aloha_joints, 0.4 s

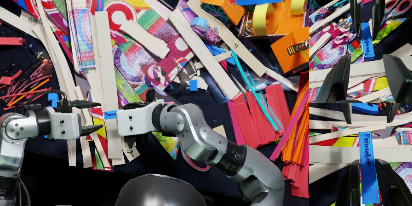R joints -67 -18 52 -10 4 42 50, 233 123 99, 1 74 -68, 92 27 30, 17. L joints 11 53 25 -18 -22 -3 -71, 211 177 117, 40 -78 -48, -91 -27 -32, 40. Camera 105 26 953, 19 5 -98, 23 -97 0
[0.185, 0.922, 0.432, -0.318, -0.383, -0.053, -1.243, 0.48, -1.166, -0.307, 0.915, -0.177, 0.063, 0.725, 0.873, 0.21]

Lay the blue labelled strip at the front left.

[0.152, 0.902, 0.351, -0.318, -0.321, -0.050, -1.191, 0.49, -1.166, -0.306, 0.915, -0.177, 0.062, 0.726, 0.873, 0.00]
